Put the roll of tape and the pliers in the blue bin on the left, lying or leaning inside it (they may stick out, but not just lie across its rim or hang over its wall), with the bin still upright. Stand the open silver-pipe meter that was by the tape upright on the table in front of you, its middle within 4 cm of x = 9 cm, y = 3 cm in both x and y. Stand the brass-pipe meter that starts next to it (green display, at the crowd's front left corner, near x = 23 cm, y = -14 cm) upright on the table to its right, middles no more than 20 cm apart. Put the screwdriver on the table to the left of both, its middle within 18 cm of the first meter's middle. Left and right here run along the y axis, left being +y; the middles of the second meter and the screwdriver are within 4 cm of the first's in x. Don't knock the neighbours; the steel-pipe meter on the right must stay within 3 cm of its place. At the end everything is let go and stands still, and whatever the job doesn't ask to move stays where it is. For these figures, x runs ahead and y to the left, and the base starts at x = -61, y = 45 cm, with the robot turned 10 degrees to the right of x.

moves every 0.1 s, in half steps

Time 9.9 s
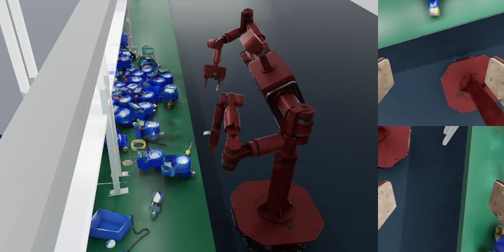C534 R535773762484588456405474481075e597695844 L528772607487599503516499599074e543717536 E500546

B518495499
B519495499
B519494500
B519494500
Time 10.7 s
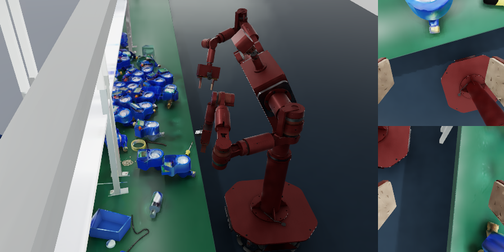C534 R525773764484588456405474481075e587695845 L518772609487599503516499599074e533717538 E500546

B519494499
B519494499
B519494500
B518494500
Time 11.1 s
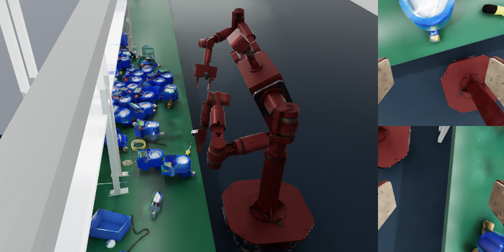C534 R520773765484588456405474481075e582695846 L513772610487599503517499599074e528717539 E500546

B518495499
B518495499
B518495499
B518494499
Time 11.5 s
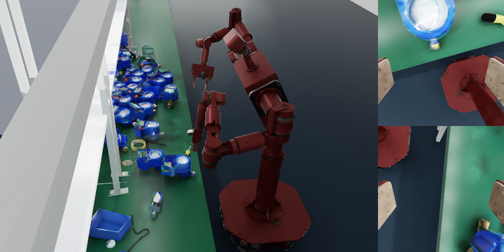C534 R516773766484588456405474481075e577695847 L508772611487599503517499599074e523717540 E500546

B518494500
B518494500
B519495499
B519495499
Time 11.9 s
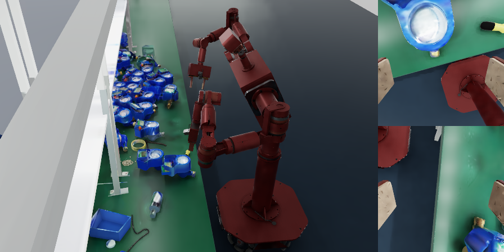C534 R511773767484588456405474481075e573695848 L503772611487599503517499599074e518717541 E500546

B519495499
B519494500
B518494499
B518494499
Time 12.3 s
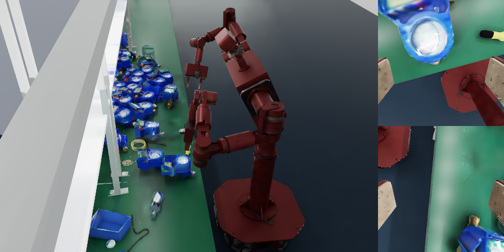C534 R506773768484588456405474481075e568695848 L497772612487599503517499599074e513717542 E500546

B518494499
B518495500
B518495500
B518495499
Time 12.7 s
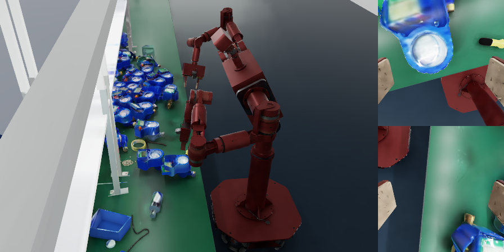C534 R501773769484588456405474481075e563695849 L493772613487599503517499599074e508717543 E500546

B518494499
B519494499
B519494500
B519494500
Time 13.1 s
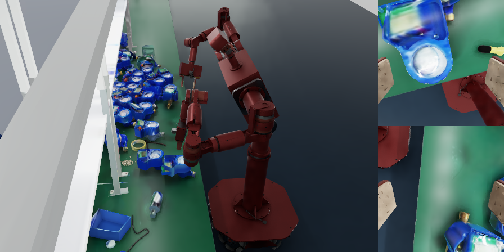C534 R496773770484588456405474481075e558695850 L488772614487599503517499599074e503717543 E500546

B519495499
B518495499
B518495499
B518494499
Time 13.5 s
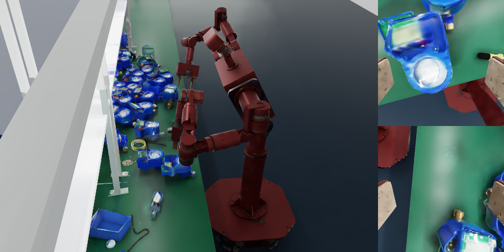C534 R491773770484588456405474482075e554695851 L482772615487599503517499598074e497717544 E500546

B518494500
B518494500
B518495499
B518495499
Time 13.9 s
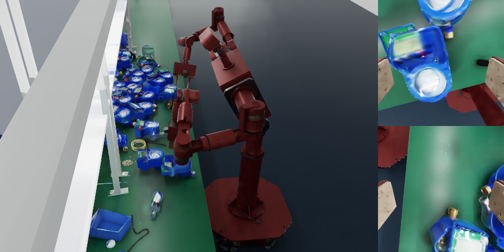C534 R487773771484588456405474482075e549695852 L478772616487599503517499598074e493717545 E500546

B519495499
B519494499
B519494500
B519494500
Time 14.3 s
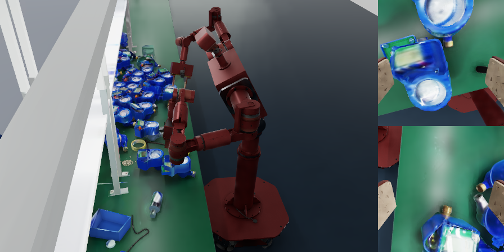C534 R482773772484588456405474482075e544695853 L472772617487599503517499598074e487717546 E500546

B518494499
B518495499
B518495499
B518495499
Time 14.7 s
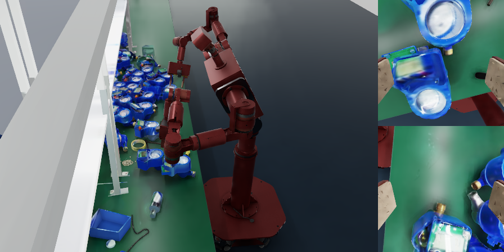C534 R477773773484588456405474482075e539695853 L467772618487599503518499598074e482717547 E500546

B518494500
B518494500
B519494499
B519495499
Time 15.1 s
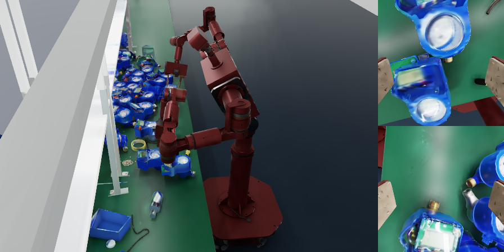C534 R472773774484588456405474482075e535695854 L463772619487599503518499598074e477717548 E500546

B519495500
B518495500
B518494499
B518494499
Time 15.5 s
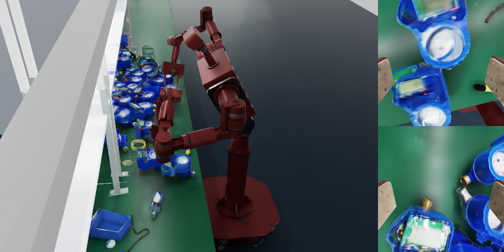C534 R467773775484588456405474482075e530695855 L458772620487599503518499598074e472717549 E500546

B518494499
B519494499
B519495499
B519495500
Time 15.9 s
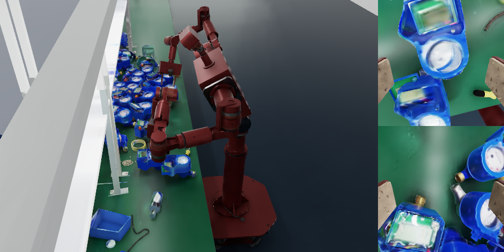C534 R462773776484588456405474482075e525695856 L452772621487599503518499598074e467717550 E500546

B518495500
B513496499
B508497500
hold
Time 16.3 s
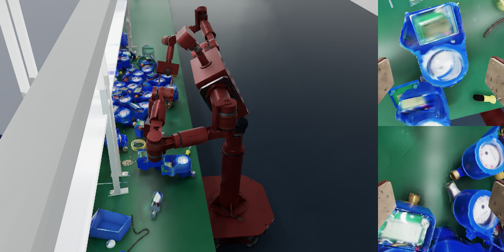C534 R459773777484588456405474482075e522695857 L449772621487599503518499598074e463717550 E500547

hold
hold
hold
E500596
E500596
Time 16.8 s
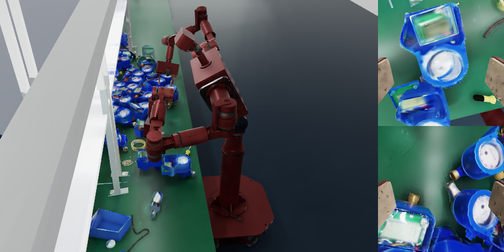C534 R459773777484588456405474482075e521695857 L449772621487599503518499598074e463717551 E500556

E500550
E500510
hold
hold
R489502467506502499500
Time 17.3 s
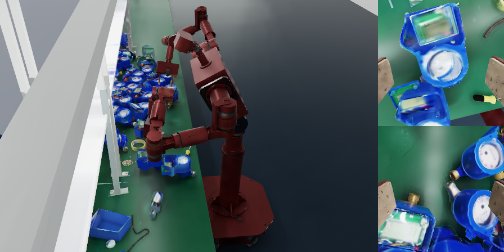C534 R458773775483589457405474483075e518691855 L448772622487599503518499598074e463717551 E500565

R478504434510504497500
R475510410512504495500
R468512393514506495500
R467514387516504495500
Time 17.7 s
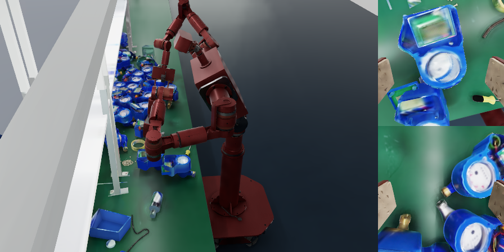C534 R452774756483593467403479488075e488668835 L448772622487599503519499598074e462717551 E500565

R469512389518504495500
R469512389516504495500
R467512389516504495500
R467512389516506495500e433490340
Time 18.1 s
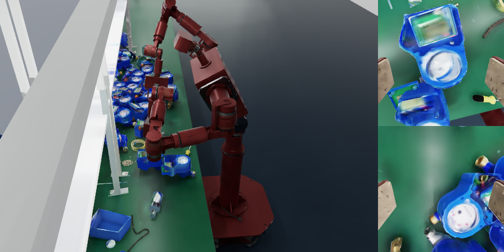C534 R443777732485597479402483491075e463659800 L448772622487599503518499598074e463717551 E500565

R465514389516508495500
R461518392516508495500
R459520394514508495500
R456522398514508495500
